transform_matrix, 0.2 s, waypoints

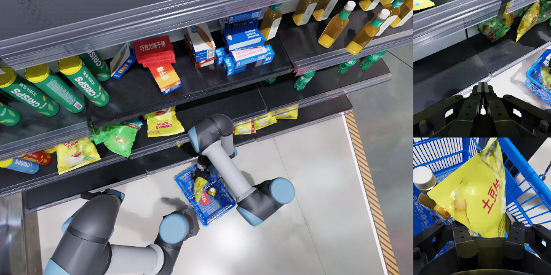R 248 81 203, -49 32 -81, 30 93 19, 49. L 284 569 629, 53 -31 -78, -50 -87 0, 1. Camera 0 104 1894, 31 -10 -95, -31 -95 0
right matrix: -0.819 0.303 -0.488 0.248 0.154 0.934 0.322 0.081 0.553 0.189 -0.811 0.203; gripper: 0.049
left matrix: 0.680 -0.501 0.534 0.284 -0.391 -0.865 -0.314 0.569 0.620 0.004 -0.785 0.629; gripper: 0.001

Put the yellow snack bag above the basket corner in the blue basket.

right matrix: -0.817 0.301 -0.492 0.245 0.152 0.935 0.320 0.080 0.557 0.186 -0.810 0.201
left matrix: 0.680 -0.504 0.533 0.285 -0.395 -0.864 -0.313 0.569 0.618 0.002 -0.786 0.629; gripper: 0.000
